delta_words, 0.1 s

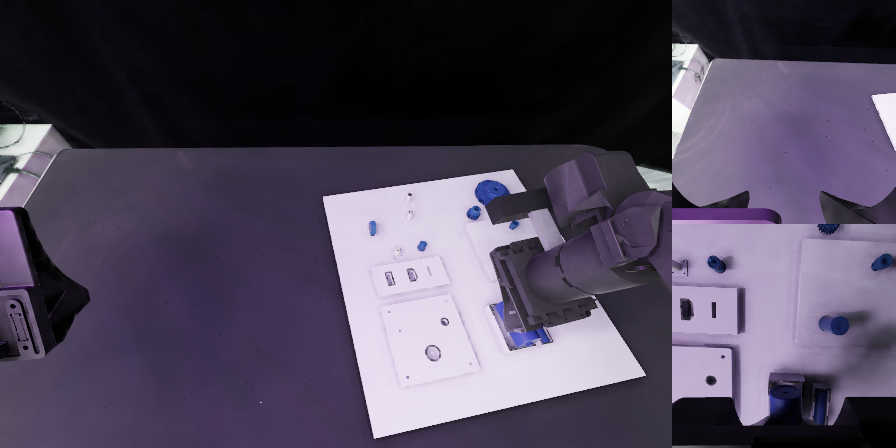R 255 441 129, -5 98 19, 97 0 23, 29. L -259 277 97, -8 68 73, 100 2 9, 73. Camera 491, 1 84 55, 100 -1 0

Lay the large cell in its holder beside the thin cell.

R right 1 down 6 tipnear 1 ccw 1 close 29 L right 0 tipaway 0 open 1
